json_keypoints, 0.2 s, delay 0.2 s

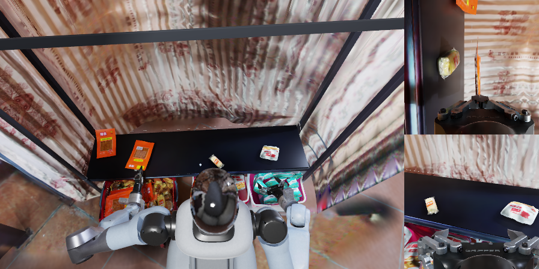R 298 -311 184, 77 26 -58, 31 -95 -2, 103. L 423 432 89, 99 -1 -12, 12 1 99, 2. Camera -150 21 1424, 52 2 -86, 0 -100 -2
{"right": {"points": [205.8, -342.8, 253.2, 279.2, -252.6, 184.8, 317.5, -369.8, 182.4]}, "left": {"points": [303.9, 433.5, 102.6, 424.3, 431.9, 99.5, 421.7, 431.7, 77.5]}}

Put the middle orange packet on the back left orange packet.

{"left": {"points": [345.1, 540.4, 104.1, 464.7, 552.6, 97.8, 462.0, 552.4, 77.9]}}
